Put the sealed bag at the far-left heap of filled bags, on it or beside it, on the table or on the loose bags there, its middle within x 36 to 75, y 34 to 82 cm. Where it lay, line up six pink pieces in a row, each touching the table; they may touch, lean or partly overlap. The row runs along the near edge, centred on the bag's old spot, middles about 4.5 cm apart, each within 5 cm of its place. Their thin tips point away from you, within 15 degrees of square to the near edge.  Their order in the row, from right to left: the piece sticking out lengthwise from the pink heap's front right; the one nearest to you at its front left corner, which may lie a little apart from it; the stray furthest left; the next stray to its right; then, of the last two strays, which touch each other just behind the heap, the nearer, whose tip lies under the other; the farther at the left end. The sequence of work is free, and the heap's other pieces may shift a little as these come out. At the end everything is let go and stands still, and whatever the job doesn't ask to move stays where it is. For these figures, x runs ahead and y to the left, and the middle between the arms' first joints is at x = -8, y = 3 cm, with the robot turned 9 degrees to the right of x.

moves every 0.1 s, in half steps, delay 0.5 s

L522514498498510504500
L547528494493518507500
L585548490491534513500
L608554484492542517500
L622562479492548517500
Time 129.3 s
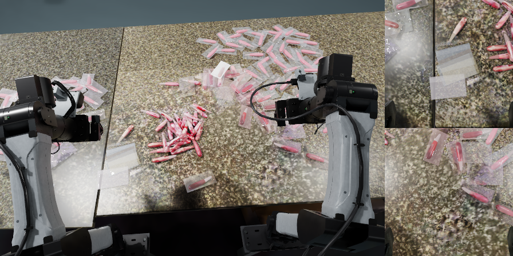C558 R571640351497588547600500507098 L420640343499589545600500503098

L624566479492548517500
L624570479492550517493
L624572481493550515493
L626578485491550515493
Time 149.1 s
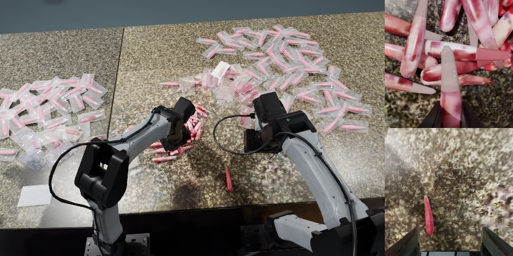C558 R550667343493595532600507499054 L484698358501598520591491540017

R508468503506482499500 L479568488495506516490
R496484498504486498500 L475560492492504517490
R490492495500490500500 L482530498497504512490
R491494493500492500500 L490510503501504506490
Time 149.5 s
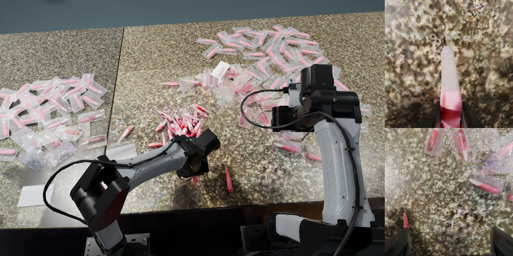C558 R568646350499590544600501499068 L500703333506598518599493508017

R490494495500494502500 L493502505
R491494493500494502500 L493502505
R492494495 L493502505
R494496497 L493502505
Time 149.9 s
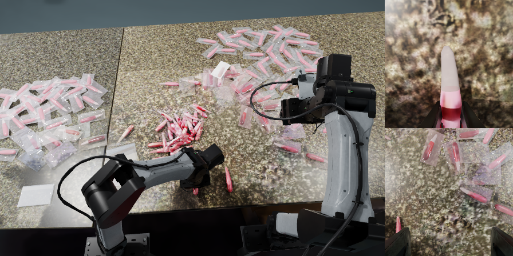C558 R571641352499588547600499504069 L499713328500599513600500504017

R496498498 L491502505
L493502505
L496500504
L498500504
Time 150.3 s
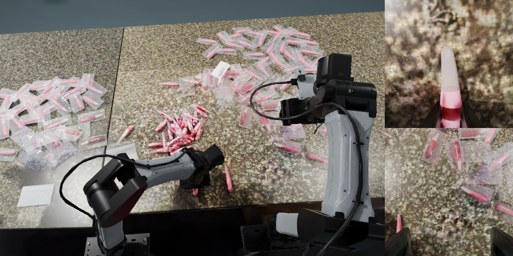C558 R571641352498588547600499506069 L499714328499599512600501504017

hold
hold
hold
hold
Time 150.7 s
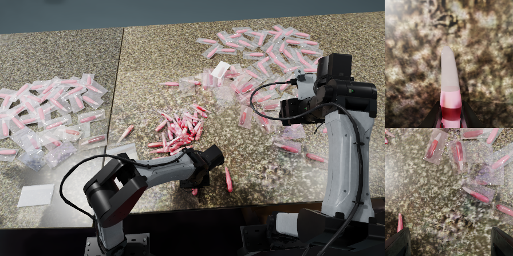C558 R570640351497588547600500507069 L498714329498599513600502502017

L502496500502498498518
L504490502502498496518
L506478503505500494513
L508468505507500491500
L511428513511504485500
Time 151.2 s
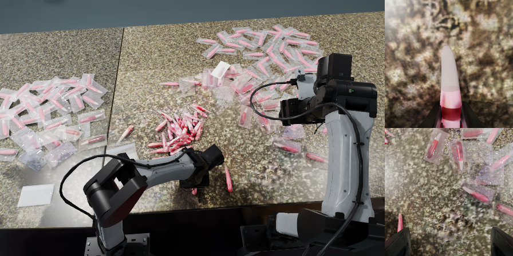C558 R570640351497588547600500507069 L498714329498599514600502502017

L514390521518508478500
L486374549519546486500
L457376572518580498500
L434408584513610509500
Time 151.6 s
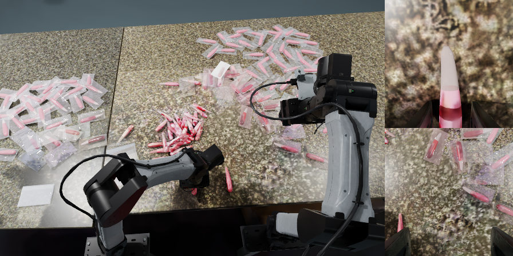C558 R570640351497588547600500507069 L498714329498599514600502502034

L429436580511630517500
L427458572508640519500
L427468570506646521500
L434482564504642518506
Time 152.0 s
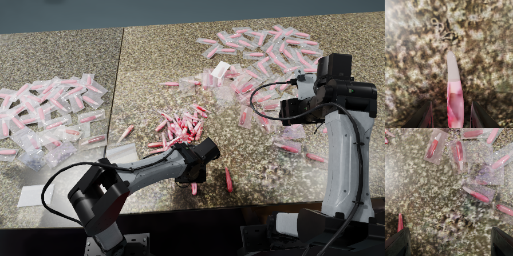C558 R570640351497588547600500507069 L495703333503598519600499493034

L440500561503638516506
L464520539497608512500
L488528525497580506500
L511510515500550498500
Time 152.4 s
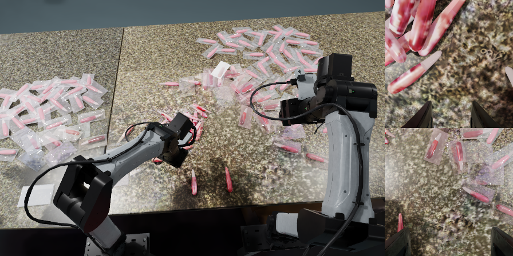C558 R570640351497588547600500507069 L478697347501598519582510444034

L517498508501530494500
L518492504499516492500
L518492504499508490500
L518492504499504490500
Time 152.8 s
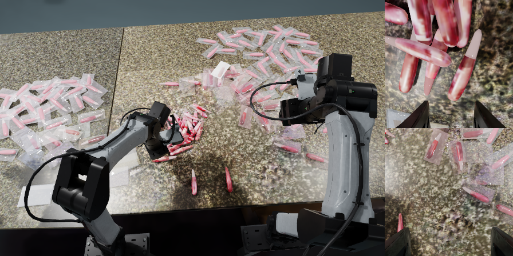C558 R570640351497588547600500507069 L465700355500599516538515409039

L518490504501502490500
L516490503501502490500
L512490505503502494500
L510490505
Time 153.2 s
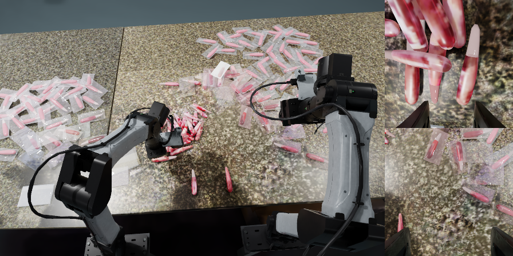C558 R570640351497588547600500507069 L465702356500599515523515404039

L506492505
L502494502
L502496502
hold
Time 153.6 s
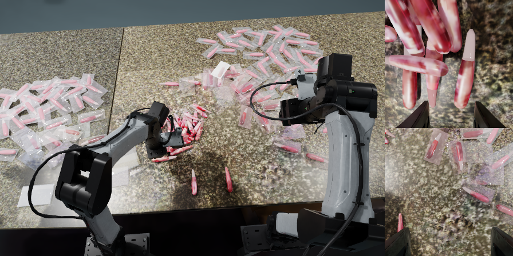C558 R570640351497588547600500507069 L466702356503599514522513403039

L502496500
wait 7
L490522495494506503494
L485546491485512507494
L484568482479516510500
L480586478473514512500
L482576476475510510500
L484562478479506508500
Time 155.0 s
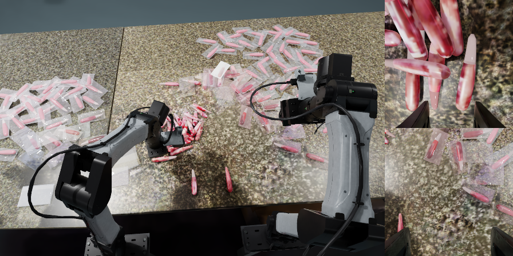C558 R570640351497588547600500507069 L467701357504599515522514403038

L488546481483504507500
L487540483486502505500
L489532485488502505500
L489528487490502503500
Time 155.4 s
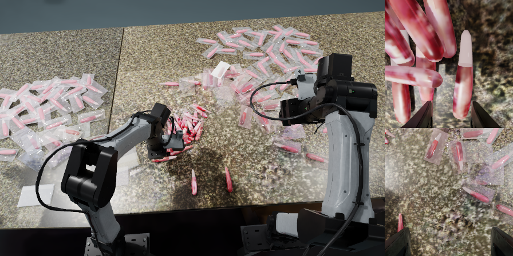C558 R570640351497588547600500507069 L466708356502600508515508401034

L491526487490500503500
L491526487490500503500
L491526487490500503500
L491520487492500503500
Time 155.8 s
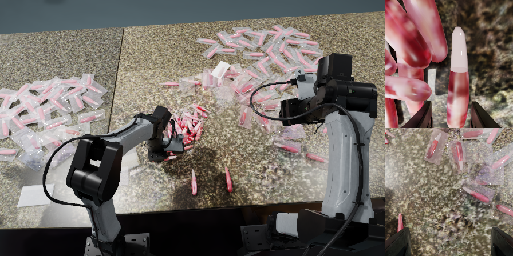C558 R570640351497588547600500507069 L465712355500600504514504401034

L495512491
L497506492
L497506492
L497504494
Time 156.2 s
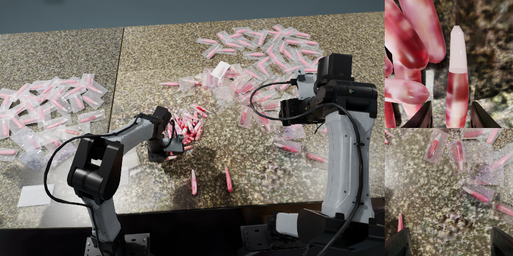C558 R570640351497588547600500507069 L465713354499600502513502401034

L497504494
L498504496
L498502496
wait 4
L500498500500500500475
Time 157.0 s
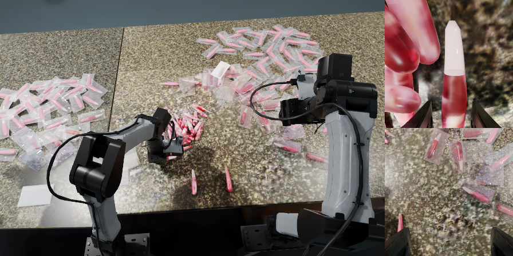C558 R570640351497588547600500507069 L464715354499600500513500401034

L500498500500500500475
L500498502500500500488
L500498502500500500492
L500500502500500500492
L502498502500500500492
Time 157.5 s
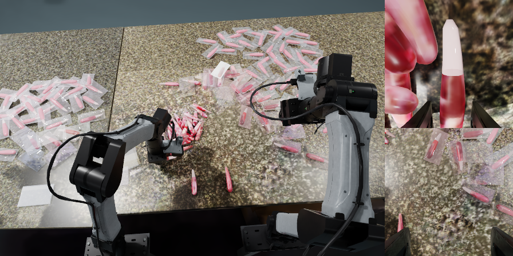C558 R570640351497588547600500507069 L464715353498600500513500401028

L505470510510500495490
L508444519519500492490
L533396517525486488490
L555354511529470485490
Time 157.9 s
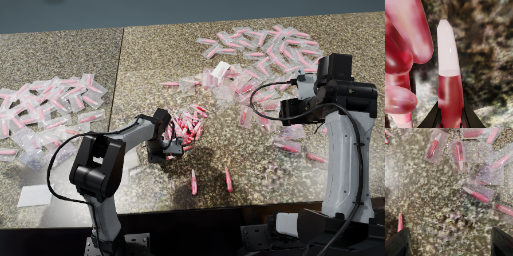C558 R570640351497588547600500507069 L464715353498600499513500401018

L607370490524434482490
L651402469516402479490
L666448441502376478490
L665472430494358479490
L663488428490348481490
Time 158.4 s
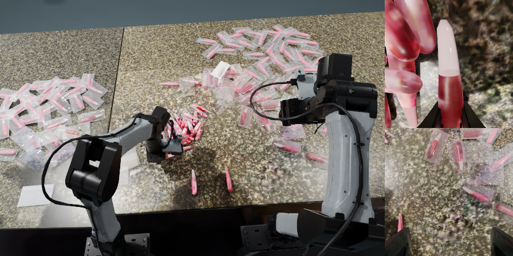C558 R570640351497588547600500507069 L465709353499600502516502401018

L669500425485342483490
L670524419483342486490
L670540415483342488490
L616574434486376499490
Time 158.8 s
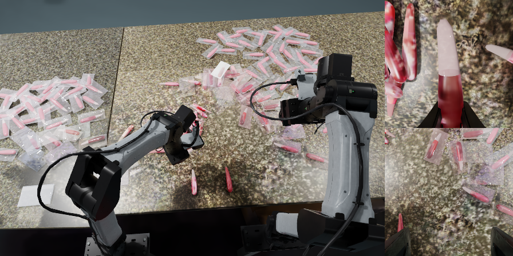C558 R570640351497588547600500507069 L487696345505600508550505414018

L560602455487412507490
L520586480491444509490
L499556494493468509490
L498526496498482504490
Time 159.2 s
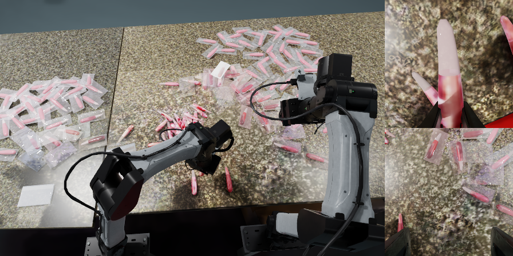C558 R570640351497588547600500507069 L511698334505600505590498457018

L502512498500488502490
L504506500500492500490
L504504500500494500490
L504504500
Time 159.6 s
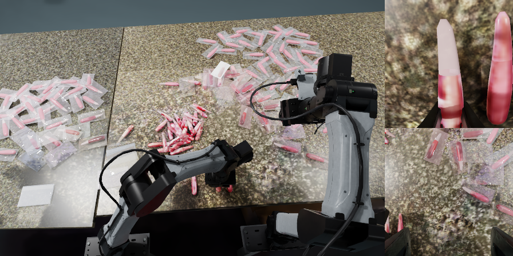C558 R570640351497588547600500507069 L520712326499600500600501496018

L504504500
L504502500
L504502500
L506500501
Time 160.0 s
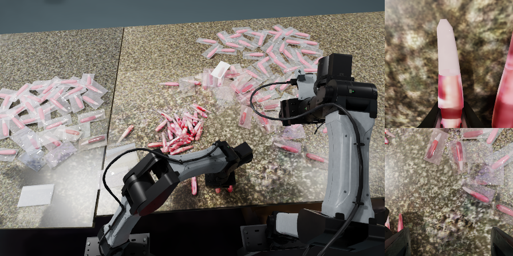C558 R570640351497588547600500507069 L520714326498600499600502500018

L504498500
L504498500
L504498500
L504498500
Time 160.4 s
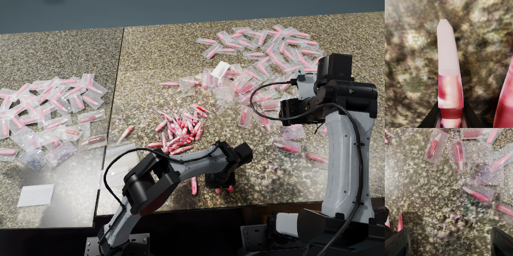C558 R570640351497588547600500507069 L520715326497600498600503502018

L504498502
L504498502
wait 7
L500496500502500498518
L502490502502500496518
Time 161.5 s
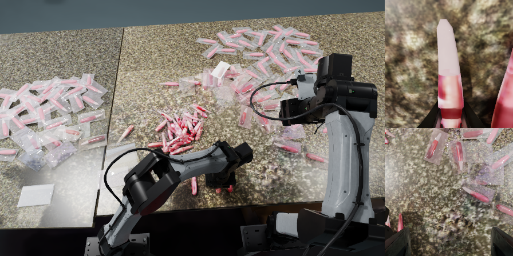C558 R570640351497588547600500507069 L520715326498600498600502503018

L502480502505500494513
L504468502505500494500
L505430509509500487500
L509392517512498481500
L487368559516488479500
L463362597520478482500
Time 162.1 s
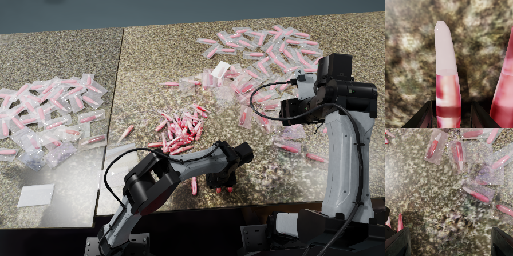C558 R570640351497588547600500507069 L521715326499600499600501503034

L428400630517468487500
L407436640516466495500
L397462639514468501500
L393472639516468503500
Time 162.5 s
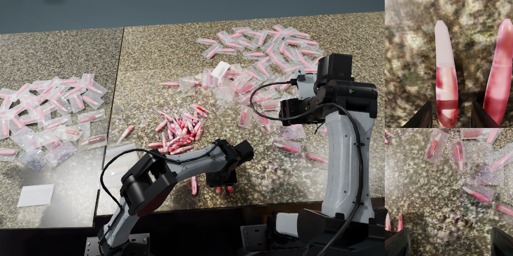C558 R570640351497588547600500507069 L522709327501600501600498503034

L393484639514468505500
L391500635511468509500
L392506633509468509500
L390504633509468509500
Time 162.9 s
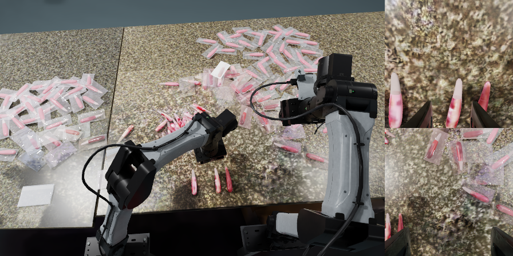C558 R570640351497588547600500507069 L512696348508599508597491522034

L389502635509468507505
L389504635509466507505
L397516623509468507500
L403524614508470505500
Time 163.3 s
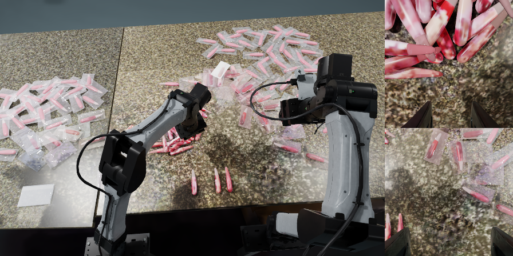C558 R570640351497588547600500507069 L495693372506599516590488542034

L429532578503478506500
L451538552501484506500
L472524520499490506500
L485510507502494504500
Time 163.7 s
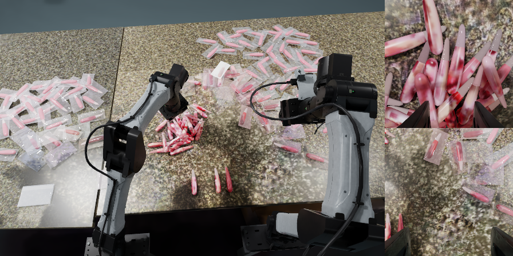C558 R570640351497588547600500507069 L478694395502598522580485559038

L490498501
L490496495
L490484495
L490484495
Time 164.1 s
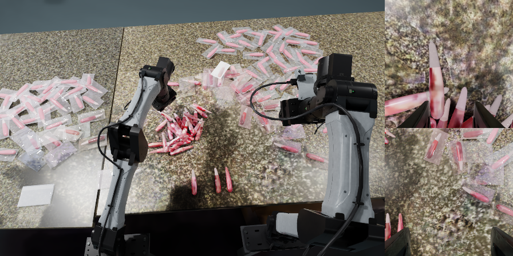C558 R570640351497588547600500507069 L468699409499597523573485567038

L490484495
L494478499
L496476502
L500476504
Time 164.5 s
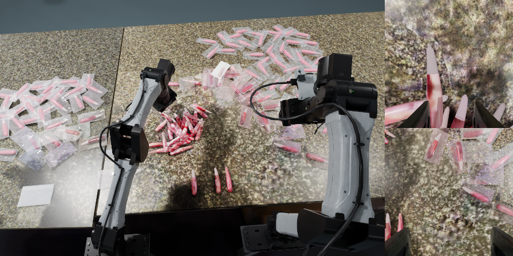C558 R570640351497588547600500507069 L468702410498597523572485568038

L500480504
L500490502
hold
hold
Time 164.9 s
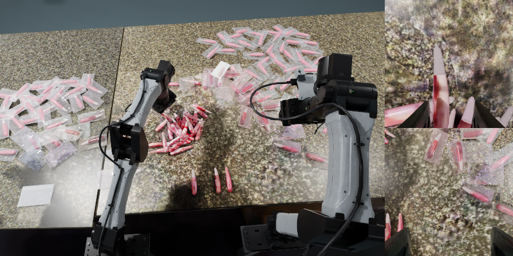C558 R570640351497588547600500507069 L467703408496598521572488569038

hold
L498526498494500501500
L494552495490500503500
L494574495486500505500
